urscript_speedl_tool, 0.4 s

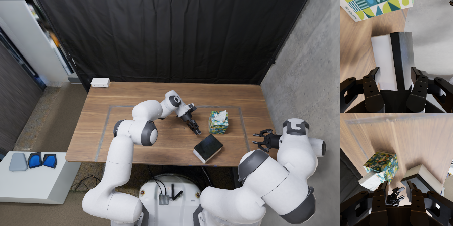R 503 1006 502, -51 70 50, -23 45 -86, 32. L 184 1140 619, 58 43 -69, 17 -90 -41, 54. Camera 1236, 0 83 56, 100 0 0

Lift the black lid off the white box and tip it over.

speedl(in_tool([-0.012, 0.032, -0.043, 0.12, 0.00, -0.03]), a=5) # right
rq_move(159) # right
speedl(in_tool([-0.003, -0.025, 0.030, -0.11, 0.00, -0.11]), a=5) # left
rq_move(94) # left
